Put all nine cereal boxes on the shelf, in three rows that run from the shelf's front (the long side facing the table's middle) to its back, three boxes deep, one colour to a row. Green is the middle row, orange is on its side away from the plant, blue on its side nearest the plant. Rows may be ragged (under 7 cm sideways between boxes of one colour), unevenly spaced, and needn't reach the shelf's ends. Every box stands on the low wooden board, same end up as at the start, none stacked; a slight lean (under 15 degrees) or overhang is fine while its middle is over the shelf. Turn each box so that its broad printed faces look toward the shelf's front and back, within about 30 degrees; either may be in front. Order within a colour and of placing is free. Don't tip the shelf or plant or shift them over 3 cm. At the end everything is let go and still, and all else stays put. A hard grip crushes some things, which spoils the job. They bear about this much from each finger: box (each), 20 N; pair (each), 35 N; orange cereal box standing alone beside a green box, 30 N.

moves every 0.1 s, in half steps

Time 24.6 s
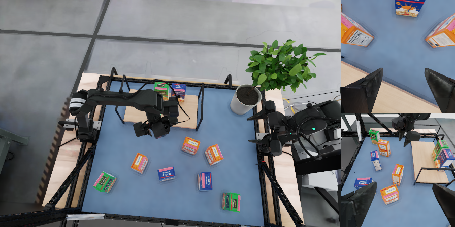C566 R575669309420559508509499600080 L487713315508596475403501474060

L413530344492594501500
L409528372492584501500
L416522402492570501500
L434516432494552501500
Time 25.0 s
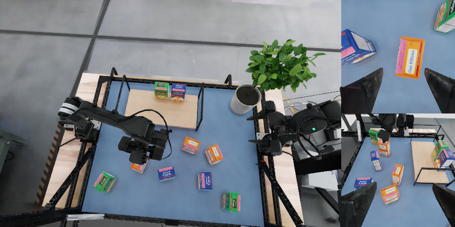C566 R575669309420559508509499600080 L472718292492595469403500524060

L459510460496532500500
L483504486498512500500
hold
hold
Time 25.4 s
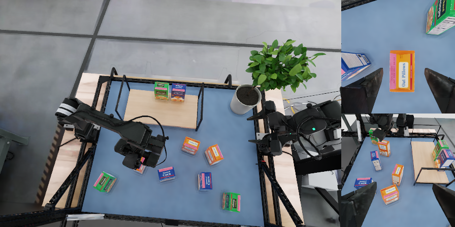C566 R575669309420559508509499600080 L467719288488594469407500537060

hold
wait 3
L500512498
L502524498
L502522498
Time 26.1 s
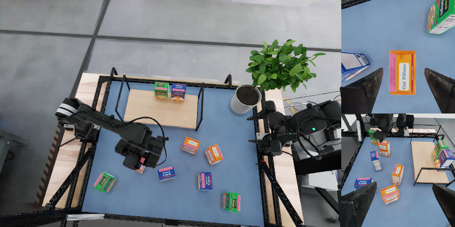C566 R575669309420559508509499600080 L467721287488594469407500537060

L502522500
L502524498
L500530500
L500518500
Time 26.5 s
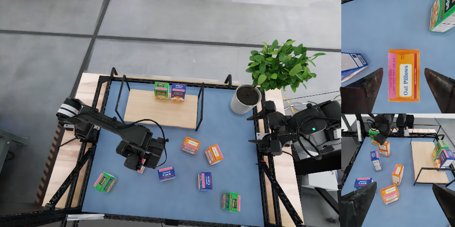C566 R575669309420559508509499600080 L467726287488594469407500537060

L500518500
L500520500
L500520500
L500514500500502500494
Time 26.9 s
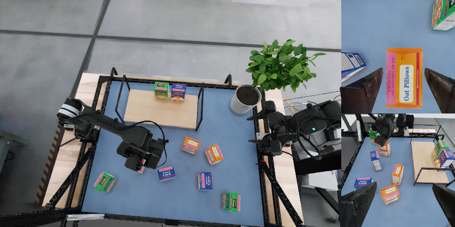C566 R575669309420559508509499600080 L467729287488594469407500537060

L500514500500502500494
L500510500500502500487
L500506500500500500487
L500500498500500500487
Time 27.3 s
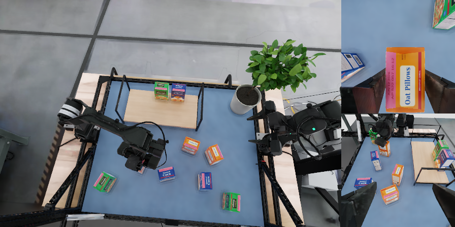C566 R575669309420559508509499600080 L467731287488594469407500538045

L500500500500500500490
L500488500500500500493
L502474500
L500476500
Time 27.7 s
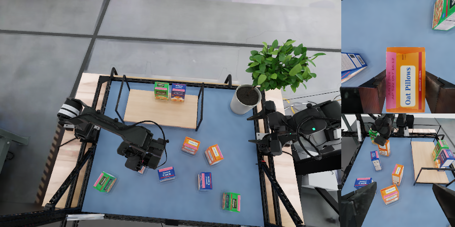C566 R575669309420559508509499600080 L467729287488594468407501538040

L500476500
L500474500
L498474500500500500507
L498488500
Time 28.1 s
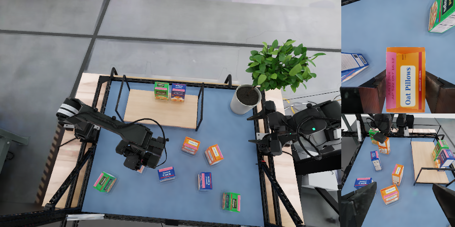C566 R575669309420559508509499600080 L467724287487594469407500538040

hold
hold
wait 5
L503500506500494500500
L517494530500480500500
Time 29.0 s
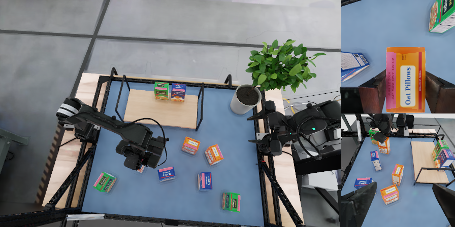C566 R575669309420559508509499600080 L468723288488594468406500535040

L533488561502460500500
L544482590502438500500
L548476617504422500500
L544476642502410500500
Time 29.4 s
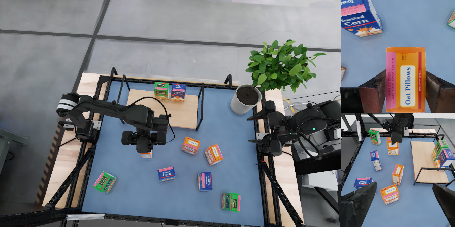C566 R575669309420559508509499600080 L476720308503595468400500491040

L536472662502402500500
L519470670500396500500
L499470673500396500500
L481472669498398498500
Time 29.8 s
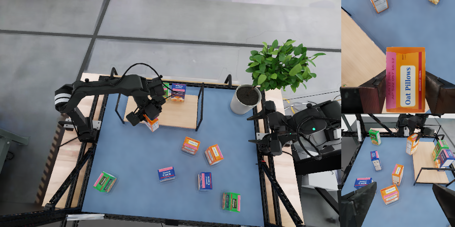C566 R575669309420559508509499600080 L479715337520595477425500434040

L468472656498404496500
L460474637498414496500
L456478611498428498500
L461484583496446498500
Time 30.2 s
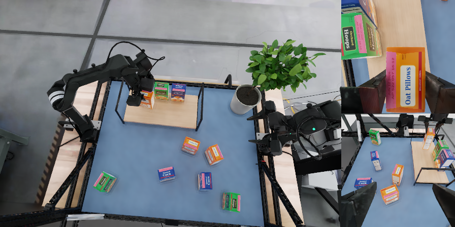C566 R575669309419559508509499600080 L471710367532595494480500402040

L476488548498468496500
L488496517500486498500
hold
hold
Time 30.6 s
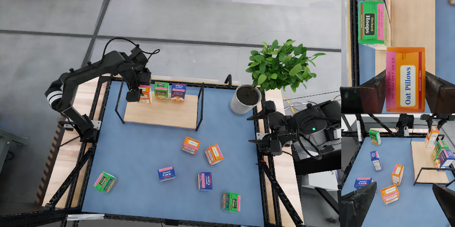C566 R575669309419559508509499600080 L469709371534594497490500401040

hold
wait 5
L501506510
L502512522
L504516526
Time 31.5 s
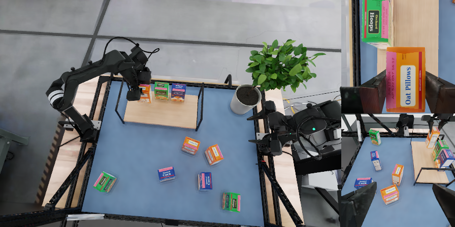C566 R575669309419559508509499600080 L469710374534594497491500400040

L506512527
L506514525
L504514524
L504516524
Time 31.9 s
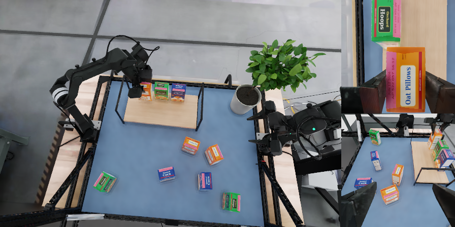C566 R575669309419559508509499600080 L470713378534594497491500400040

L504514524
L504514524
L506514527
L504514524
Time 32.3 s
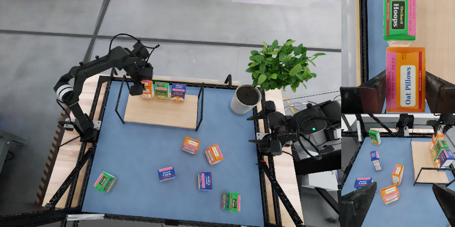C566 R575669309419559508509499600080 L470716384534594497491500400040

L503514516
L502516504
L502514498
L502512498
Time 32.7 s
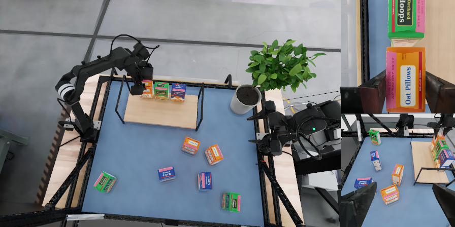C566 R575669309419559508509499600080 L471719385534594497491500400040

L502508500
L500506498
L500502500500500500514
L500500500500502500514
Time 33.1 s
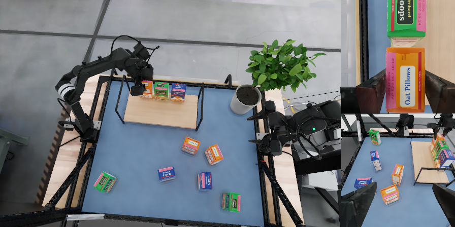C566 R575669309419559508509499600080 L471720385534594497491500400047

L502486500500502500509
L500476498
L500470500
L500470500
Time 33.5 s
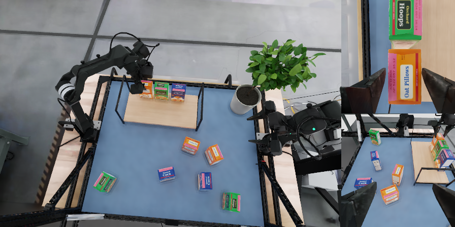C566 R575669309419559508509499600080 L471715385534594497490500400052

L500472498
L500474498500500500509
L500470498500500500509
L498468500500500500506
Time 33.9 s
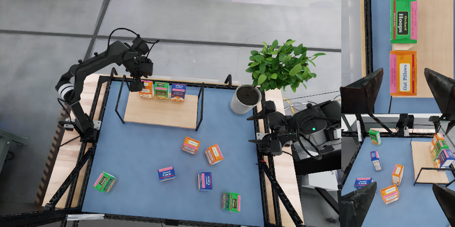C566 R575669309419559508509499600080 L471709385534594497490500401060

L498470500
L500472500
L500472498
L498474498
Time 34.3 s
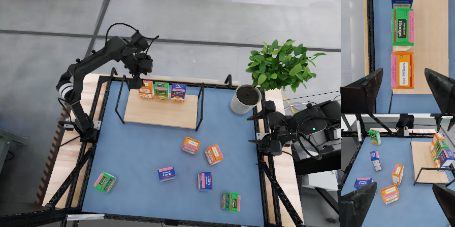C566 R575669309419559508509499600080 L471703385534594497490501401061

L500484500
hold
hold
hold
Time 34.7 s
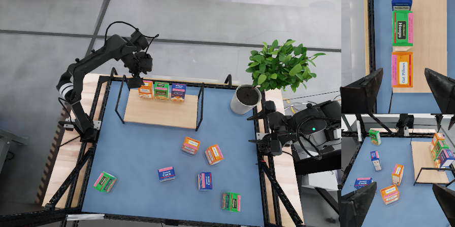C566 R575669309419559508509499600080 L471702385534594497490500401061

hold
L510502497
L540506483500504496500
L582512463503508492500
L620516436503512488500
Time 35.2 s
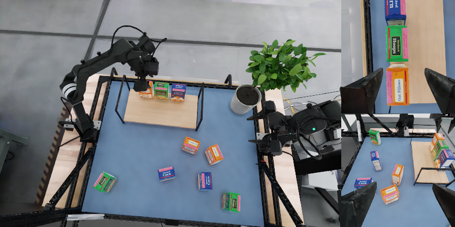C566 R575669309419559508509499600080 L478704382536593497487502401061

L643520408503514484500
L653520377502514480500
L654522345498516480500
L642522320494518479500
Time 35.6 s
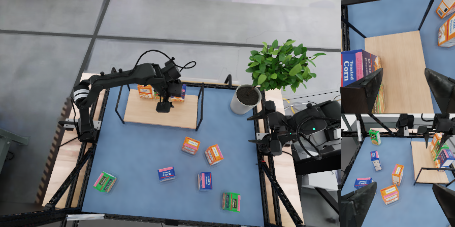C566 R575669309419559508509499600080 L508708358546588494478505403061

L623518308490518479500
L595516308488518481500
L567514327489514485500
L542510361491512489500
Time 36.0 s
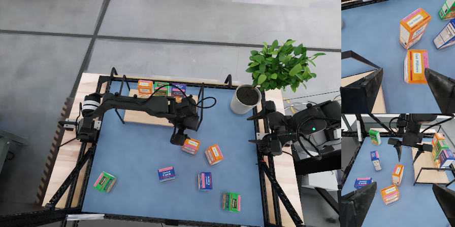C566 R575669309419559508509499600080 L529712317556581481465502406061

L523506416493506493500
L509502467
L503500494
hold
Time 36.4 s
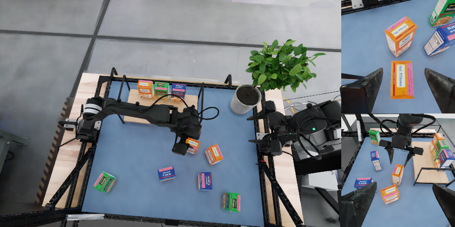C566 R575669309419559508509499600080 L531713310558579478464500407061

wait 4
L500514500
L500526500
L500530500
L502528498
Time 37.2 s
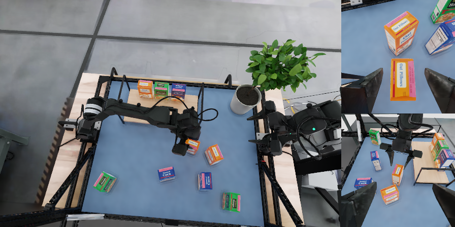C566 R575669309419559508509499600080 L531717310557579478464500407061

L502530502
L500532500
L500530500
L502530500
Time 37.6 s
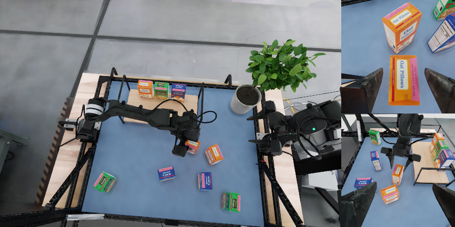C566 R575669309419559508509499600080 L531722310557579478464500407061

L502528500
L500530500
L500530500
L500524500500500500494
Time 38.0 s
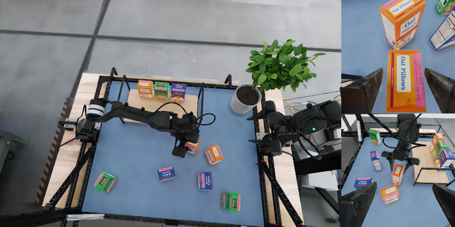C566 R575669309419559508509499600080 L531729310557579478464500407060

L500516500500500500494
L500508500500500500487
L500506500500500500487
L500502500500500500487
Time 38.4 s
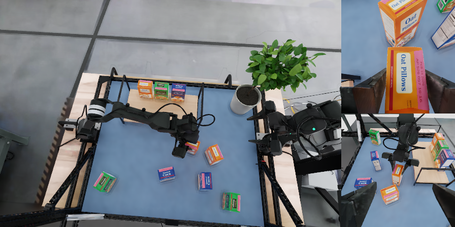C566 R575669309419559508509499600080 L531730310557579478464500407045

L500498502500498500490
L498488500500500500493
L500476500
L500466502
